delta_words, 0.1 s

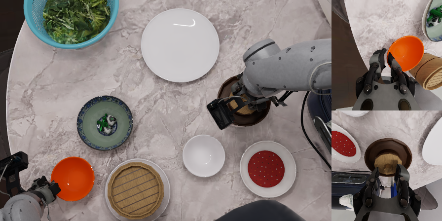R 208 1031 267, 0 100 0, -50 0 87, 46. L -295 1078 46, 6 93 36, 90 -21 39, 5. Camera 1153, 0 98 22, 100 0 0

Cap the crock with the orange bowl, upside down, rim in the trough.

R left 11 up 34 near 3 tipnear 1 cw 1 tipleft 3 open 24 L right 20 up 36 away 16 tipnear 1 ccw 2 tipright 11 close 5
